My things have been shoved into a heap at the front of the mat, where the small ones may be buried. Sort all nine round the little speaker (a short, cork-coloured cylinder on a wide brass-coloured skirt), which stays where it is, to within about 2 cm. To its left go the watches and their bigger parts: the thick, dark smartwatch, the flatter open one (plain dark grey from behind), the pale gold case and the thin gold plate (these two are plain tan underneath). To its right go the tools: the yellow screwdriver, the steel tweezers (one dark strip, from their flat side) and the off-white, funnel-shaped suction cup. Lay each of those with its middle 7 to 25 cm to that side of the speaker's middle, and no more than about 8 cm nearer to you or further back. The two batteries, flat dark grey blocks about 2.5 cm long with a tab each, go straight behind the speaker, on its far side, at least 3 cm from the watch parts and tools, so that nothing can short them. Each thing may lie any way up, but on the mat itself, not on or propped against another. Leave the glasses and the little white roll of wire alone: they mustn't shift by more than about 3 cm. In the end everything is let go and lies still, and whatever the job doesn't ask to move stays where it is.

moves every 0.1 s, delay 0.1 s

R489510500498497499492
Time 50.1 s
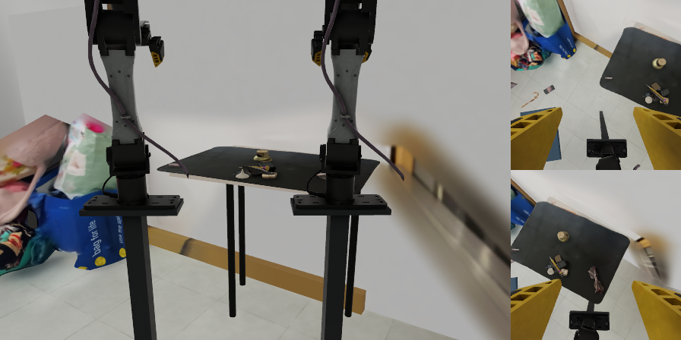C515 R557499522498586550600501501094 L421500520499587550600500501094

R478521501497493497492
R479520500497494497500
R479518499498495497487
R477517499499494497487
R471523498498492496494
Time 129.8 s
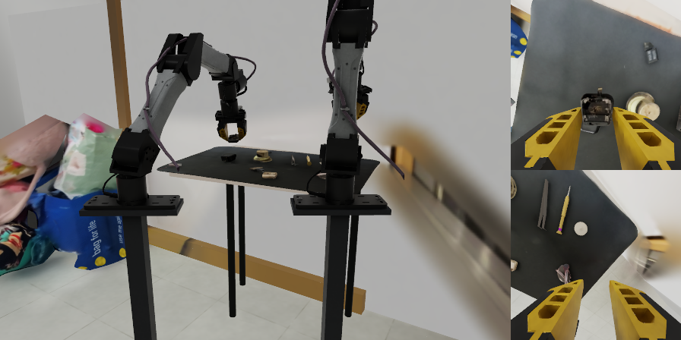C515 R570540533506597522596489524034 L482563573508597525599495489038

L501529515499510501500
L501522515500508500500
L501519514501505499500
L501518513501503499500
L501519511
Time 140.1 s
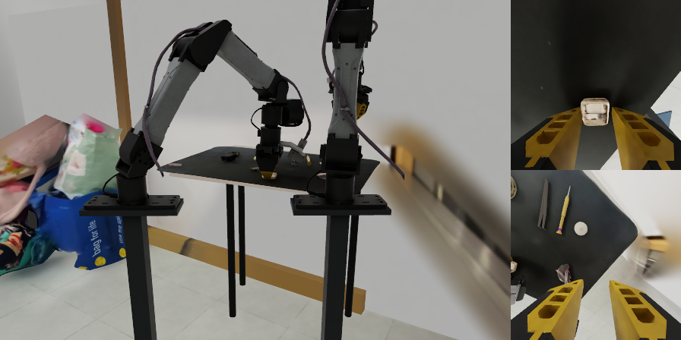C515 R570540533506597522596489525034 L510577510497600499482498402036

L502484501502500497492
L502477501503500496492
L502470502504500495495
L503463503506500493495
L503458502506500492506
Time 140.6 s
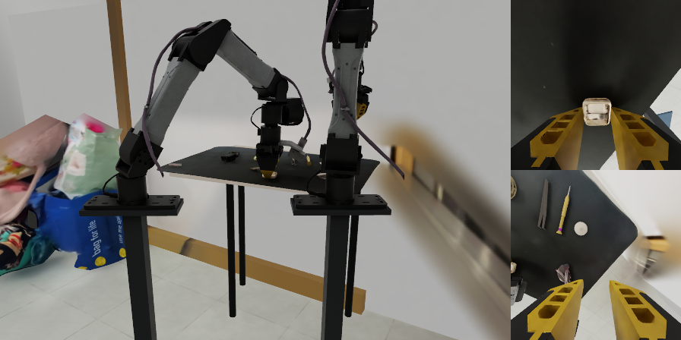C515 R570540533506597522596489525034 L510575510498600500482499402032

L501459501506500492500
L499469500504500494500
L498479499503500496500
L497486497
L496488497
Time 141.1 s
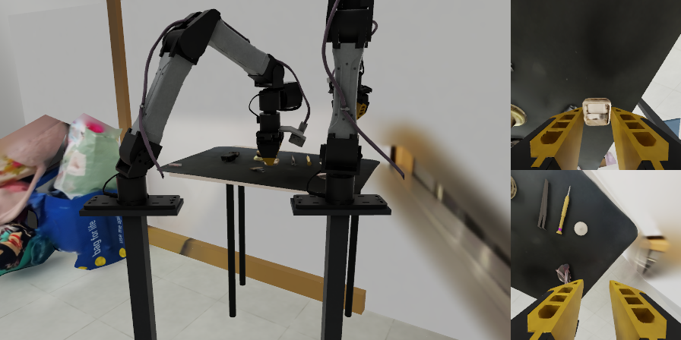C515 R570540533506597522596489525034 L512567511505600505482505402032

L496488497
L496488497
L498489498
L499493498
L499498499
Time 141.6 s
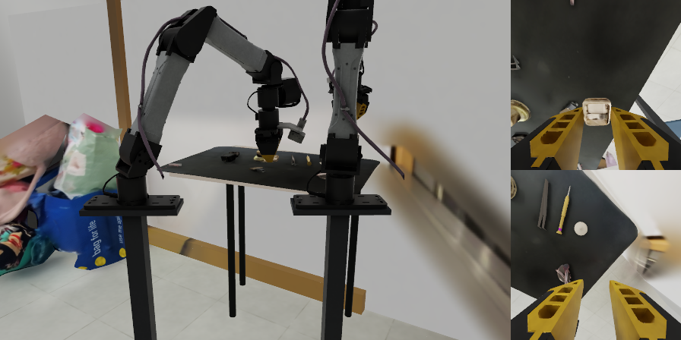C515 R570540533506597522596489525034 L511564511507600506483507402032

L498501499
hold
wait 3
L493498510501497500500
L486496520502494499500
L478494531503491499500
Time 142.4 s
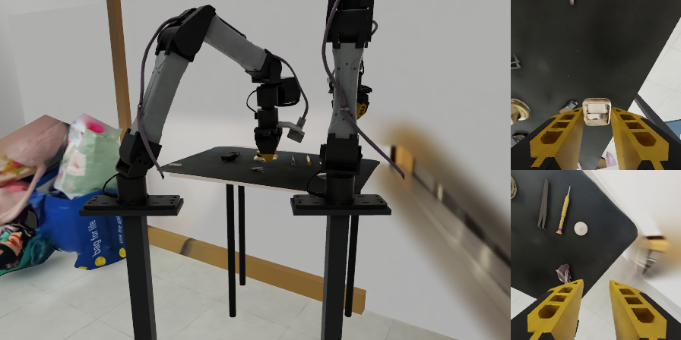C515 R570540533506597522596489525034 L510564511506600506483507402032

L473492538503489499500
L474492537504490499500
L476492539505491498500
L477491540505492498500
L477490542506492498500
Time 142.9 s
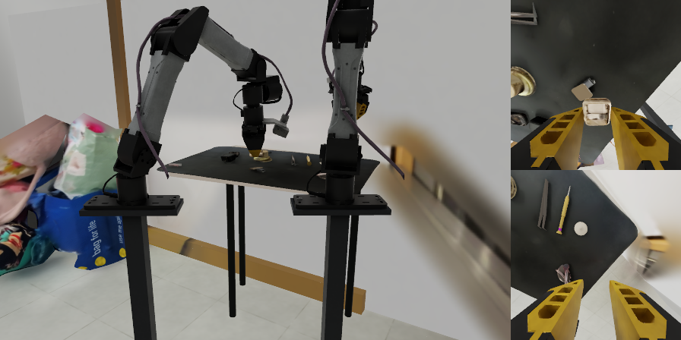C515 R570540533506597522596489525034 L500563523506600507499507400032

L478490545507492498500
L479491547507492498500
L480493547506492499500
L478498547505491500500
L476504546504491501500
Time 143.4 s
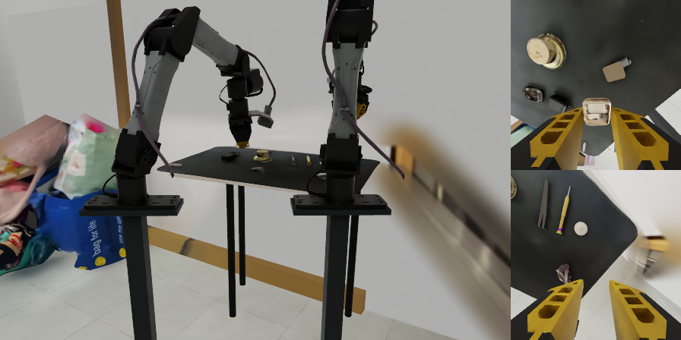C515 R570540533506597522596489525034 L490559537508599513513512402032

L475509543502492502500
L474508544502492502500
L473507544502491501500
L473507543502491501500
L473508543502491501500
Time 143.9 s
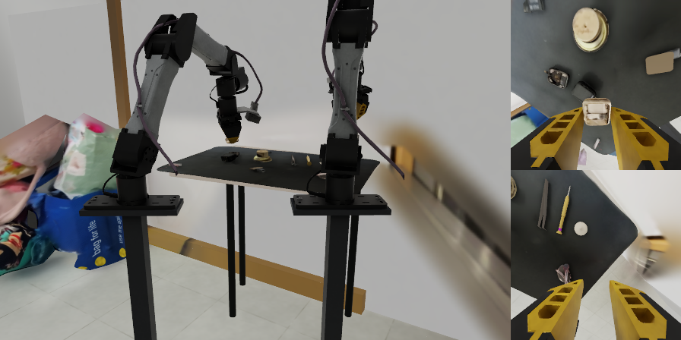C515 R570540533506597522596489525034 L480559552507598517527515405032

L473509543501491501500
L474509542501491501500
L473513542500491500500
L473517542500490500500
L475520539499491500500
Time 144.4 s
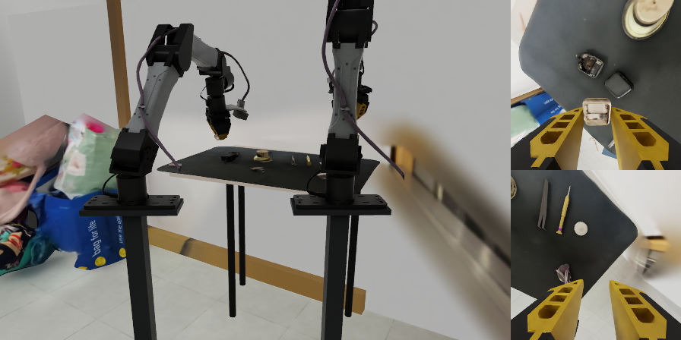C515 R570540533506597522596489525034 L470559567506598520539516409032

L481528529498491500500
L488532521497492500500
L493533515497493500500
L494530514498494500500
L494523512498495500500
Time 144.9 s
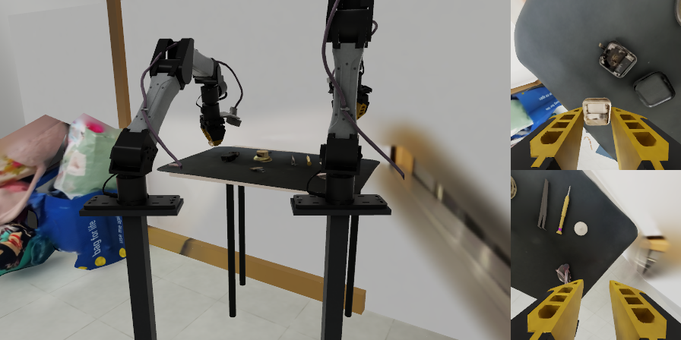C515 R570540533506597522596489525034 L465567575504599517546513412032

L494520512499496500500
L495518511500497500500
L495520509
L496522508499497500500
L495522507498497500500
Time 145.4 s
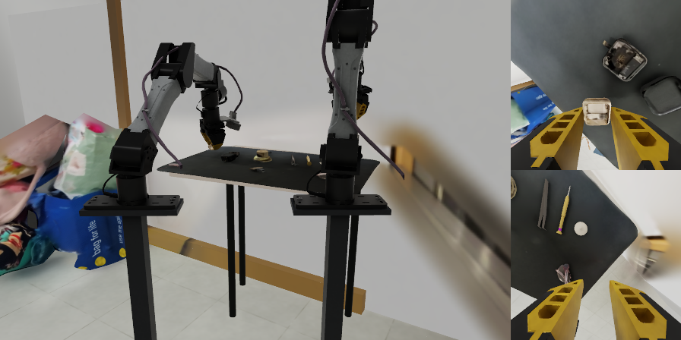C515 R570540533506597522596489525034 L464570576503599516548513413032

L495521506498498500500
L495517507
L499515507499498500516
L502514506500498500516
L501514506500498500509
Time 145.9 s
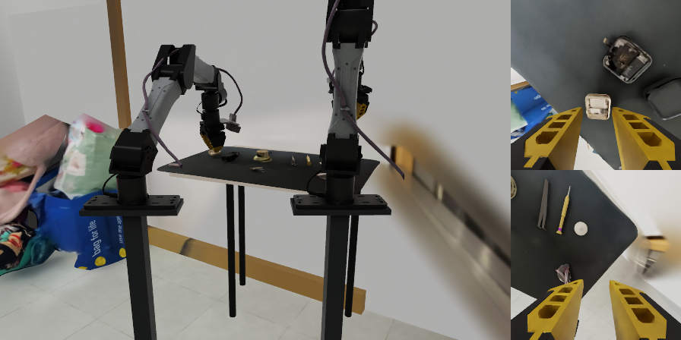C515 R570540533506597522596489525034 L464572576503599515549512414042

L501514505
L501514505
L501514505
L501514505
L500513504
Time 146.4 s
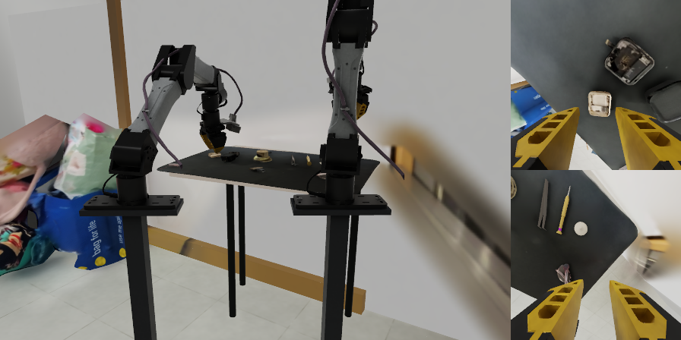C515 R570540533506597522596489525034 L464573576503599515550512414047

L500508504
L500501504
L501496504
L500497503
L500498501
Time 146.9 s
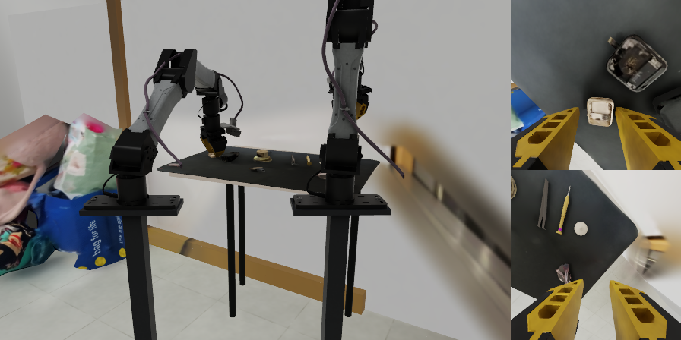C515 R570540533506597522596489525034 L465576577503599514550511414047

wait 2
L500487500502500500500
L500474500503500499500
L500461500505496498500
L501449500507492497500
L506444494507485495500
L511442489507479493500
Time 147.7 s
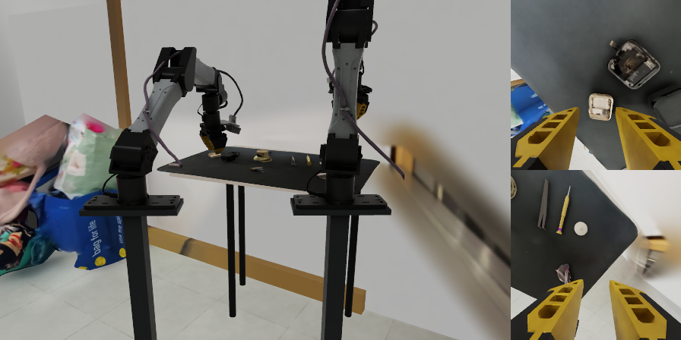C515 R570540533506597522596489525034 L465572577503599516554511417047

L515454480504475493500
L520472469499474493500
L524487464496473494500
L523492465496472494500
L521490466497471494500
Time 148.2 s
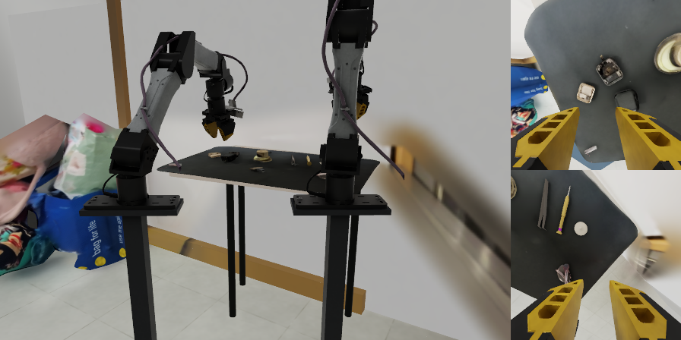C515 R570540533506597522596489525034 L472561570505598519577508436047

L519486467498470494500
L519484468498470494500
L520485468498470494500
L520487467498470494500
L519488467497470495500
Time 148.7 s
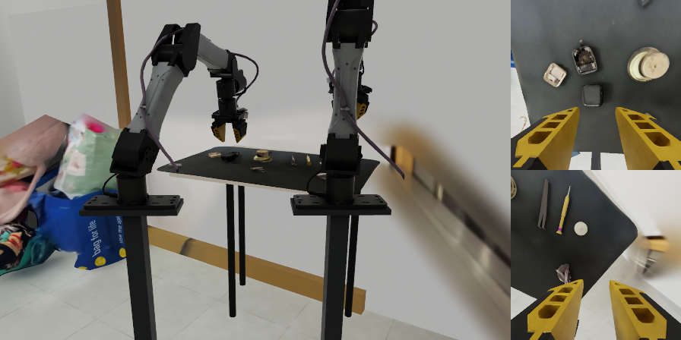C515 R570540533506597522596489525034 L481561558506599515594500466047

L519488466497470495500
L518489467497470495500
L517489466497470495500
L518489466497470495500
L518490466497470495500
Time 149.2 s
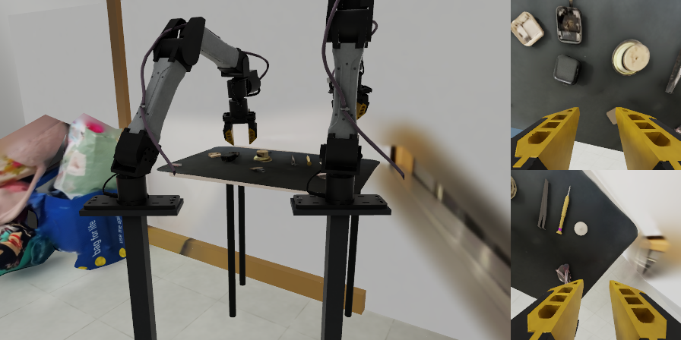C515 R570540533506597522596489525034 L491560547506599512600494500047

L518490467497470495500
L511491476498478497500
L508495479497479498500
L506498480497481498500
L506500478496482499500
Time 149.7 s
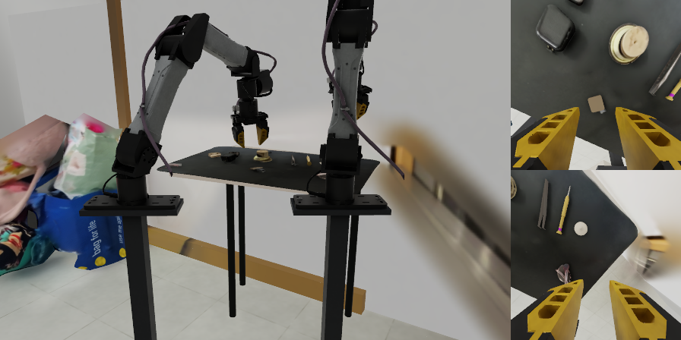C515 R570540533506597522596489525034 L498560539506599510595491530047

L504500480497487499500
L502501485497490500500
L499503487497492500500
L499504488497494501500
L499507487496495501500
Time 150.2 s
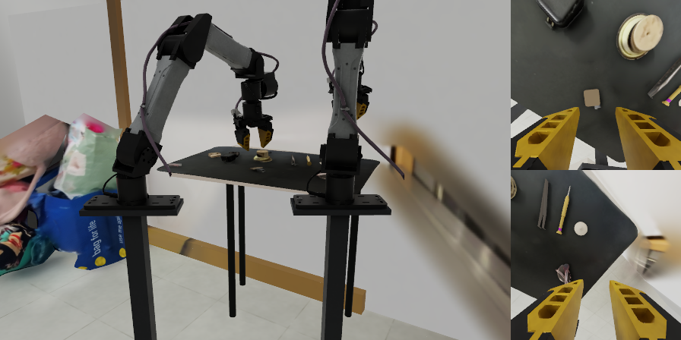C515 R570540533506597522596489525034 L500562535505600508589492544047

L499509487496496502500
L499512487496496502500
L498513487495496503500
L497513487495498503500
L496512488496499503500
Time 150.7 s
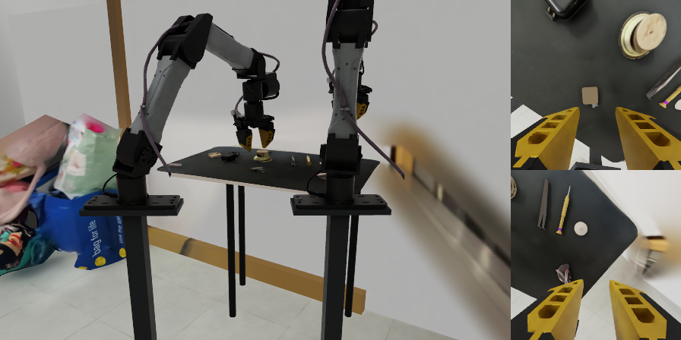C515 R570540533506597522596489525034 L502562535505600508586491549047

L496511489496500503500
L496510489496500503500
L496510489496500502500
L496510489496501502500
L496508491497501502500
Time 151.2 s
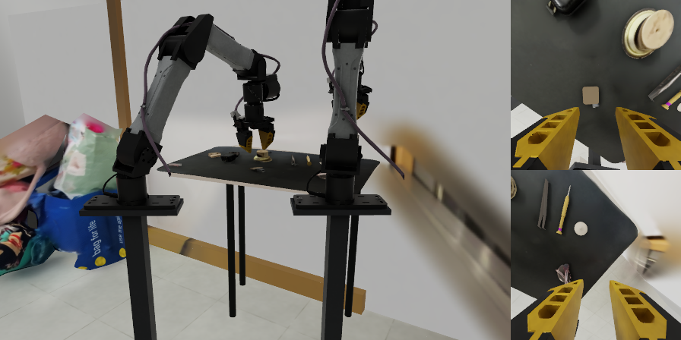C515 R570540533506597522596489525034 L501563534504600507586493551047

L498504495
L499502497
L499501499
hold
hold
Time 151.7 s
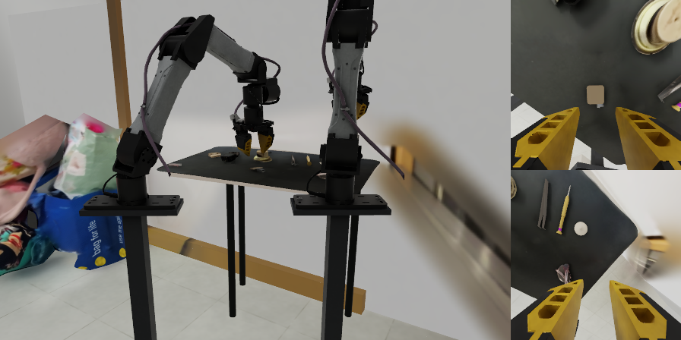C515 R570540533506597522596489525034 L501565532503600505586495550047

hold
L500506500499501501500
L500511500498502502500
L500517500497503503500
L501518500498503502500
L502516501498503502500
L502513502499503501500
L502511502
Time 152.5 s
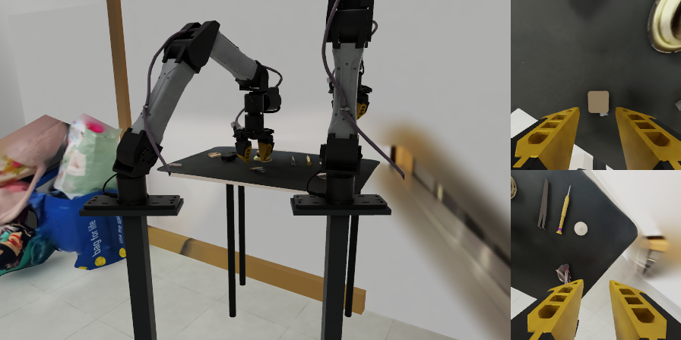C515 R570540533506597522596489525034 L500572531499600501587500550047

L502508503
L502507502500502500500
L501509500499502501500
L501510500
L501509501
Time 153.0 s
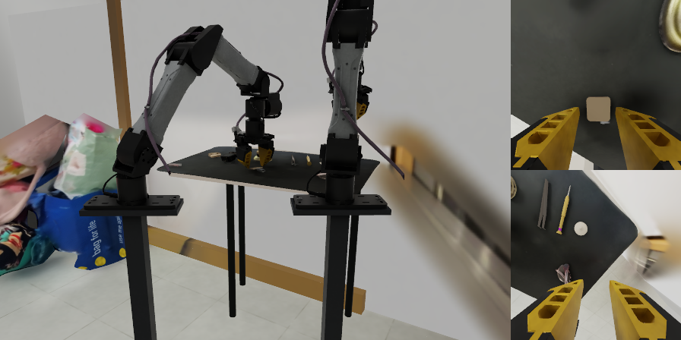C515 R570540533506597522596489525034 L500575531498600499587502549047

L501508502500502501500
L501506501
L501504501
L502502501
L502502501
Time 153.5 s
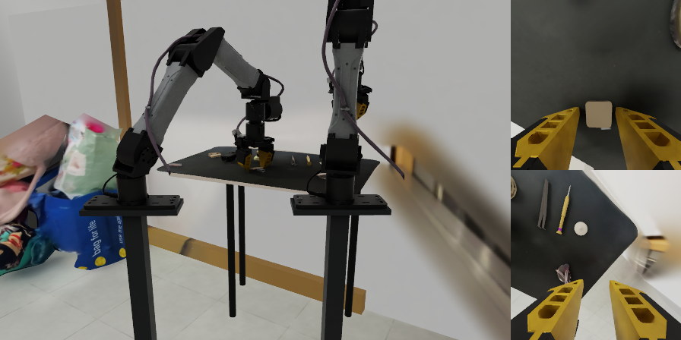C515 R570540533506597522596489525034 L500577531498600499587503549047

L502502501
L502502501
L502502501
L502502501
L502502501
L502502501
L502502501
L502502501
L502502501
L502501501500500500495
L501500501500500500495
L500500501500500500492
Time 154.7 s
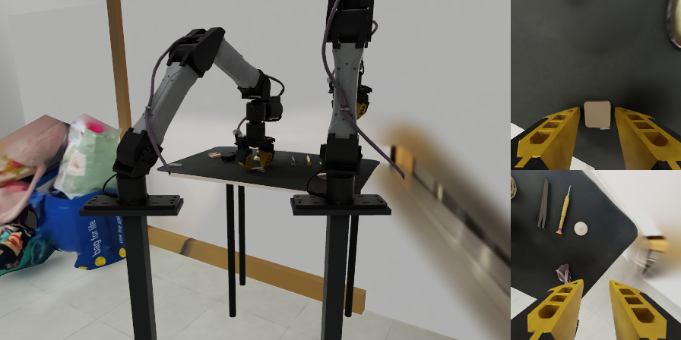C515 R570540533506597522596489525034 L501577531498600499588502547044

L499500500499499500492
L499496500500499500492
L499492500500499499492
L499485501501499498492
L499477501503499497492
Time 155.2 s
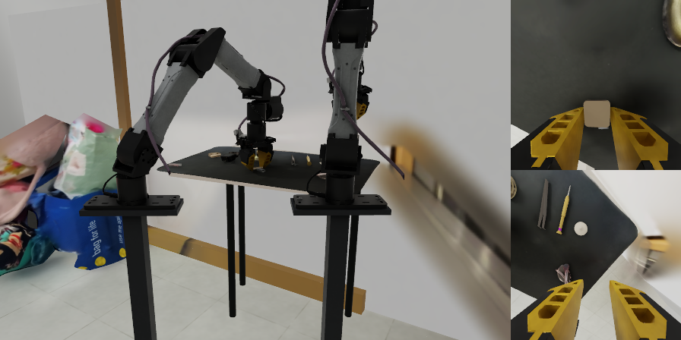C515 R570540533506597522596489525034 L501577531498600499588502547031

L499470502504499497492
L499462502505499496495
L500456503507499494506
L502450506509499492500
L502456505508499493500
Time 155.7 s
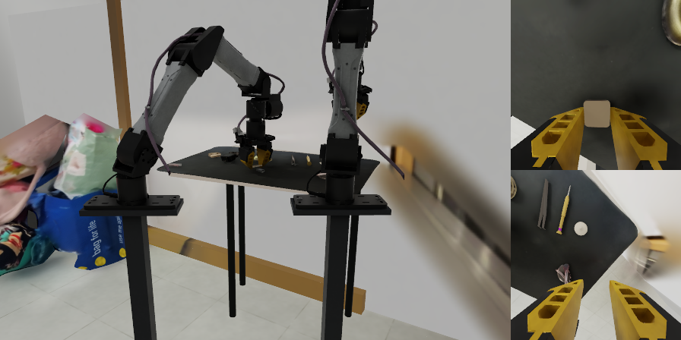C515 R570540533506597522596489525034 L501574531499600499588501547031

L500466503505499495500
L498475502504499497500
L499477502504499497500
L499476503504499497500
L499477503504499497500
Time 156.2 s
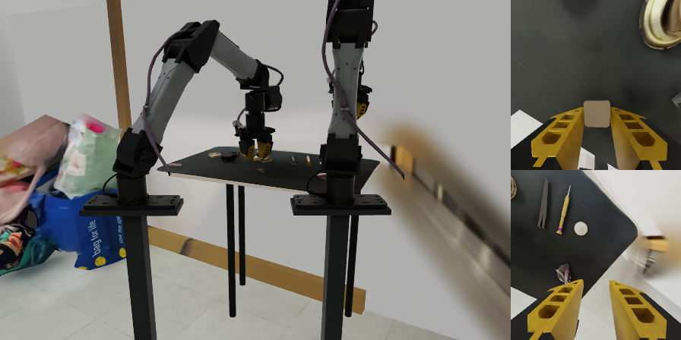C515 R570540533506597522596489525034 L501570531501600502588498547031

L500478503504499496500
L501482503503499497500
L499491502
L499499501
hold
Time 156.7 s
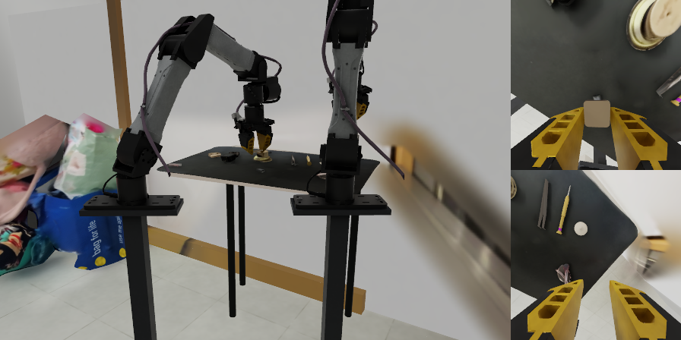C515 R570540533506597522596489525034 L501564531504600505588494547031

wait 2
L490498510501502500500
L480495519502504500500
L470494527502506500500
L464492532503507500500
L464492532503509501500
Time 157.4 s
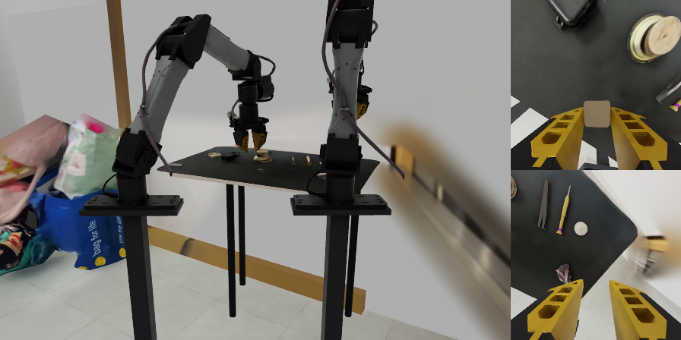C515 R570540533506597522596489525034 L496563537504600506589494545031

L466494530502510501500
L467496530502511502500
L465501530501511502500
L475507520500509502500
L474513520498509503500
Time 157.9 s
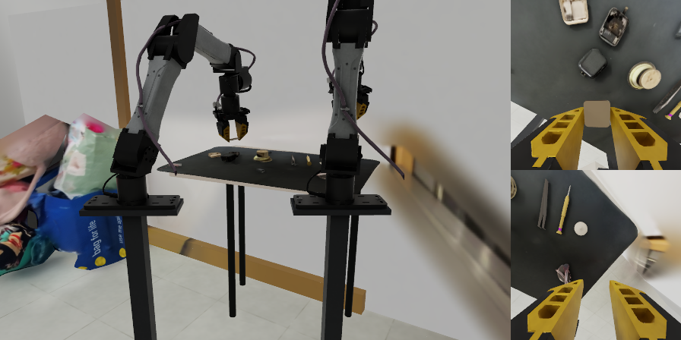C515 R570540533506597522596489525034 L482557549505599511592491537031

L472516522497509504500
L466515528497509504500
L473515520497507503500
L473518520497508503500
L473522521496509504500
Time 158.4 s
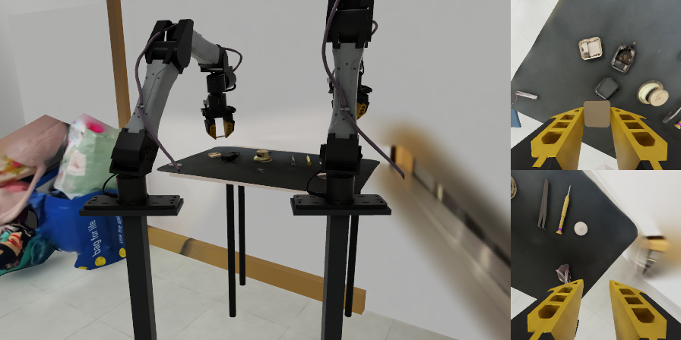C515 R570540533506597522596489525034 L472557558504599511595493530031

L467525526495510504500
L471535520493509504500
L480540512493508503500
L488541505493508503500
L492536502493507503500
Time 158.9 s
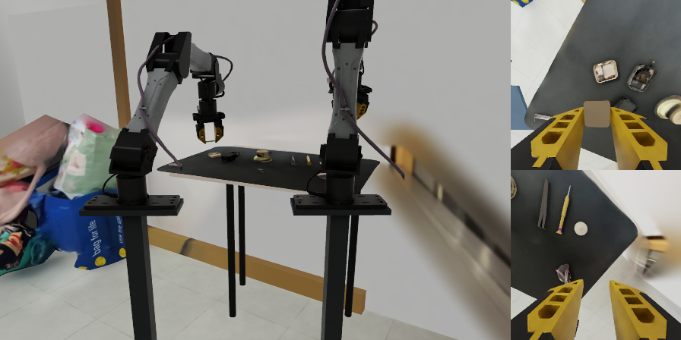C515 R570540533506597522596489525034 L463564565501600506598497522031

L492529503495505502500
L492526503496502502500
L493525501496501502500
L493525501496500502500
L494526501496500502500
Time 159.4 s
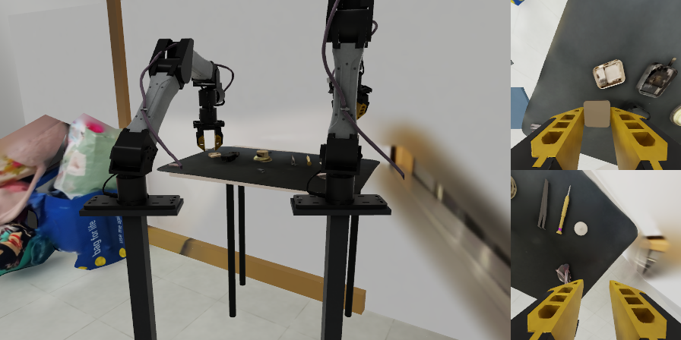C515 R570540533506597522596489525034 L462570566500600502599499517031

L494524502496500501500
L494521502497500501500
L494518502
L497517501498500501516
L500517500498500501516
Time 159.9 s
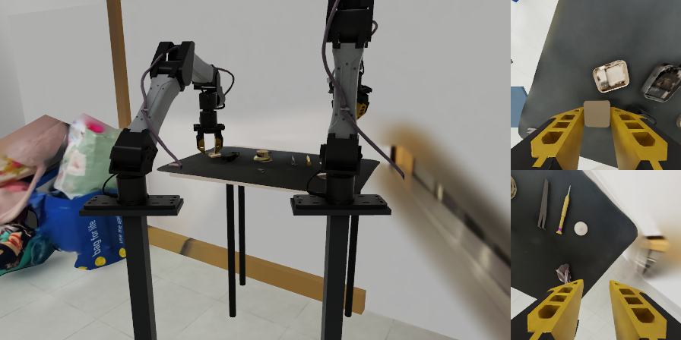C515 R570540533506597522596489525034 L462572566500600500599500517034

L500517500498500501509
L499517500
L499517500
L499517499
L499517500
L499517499
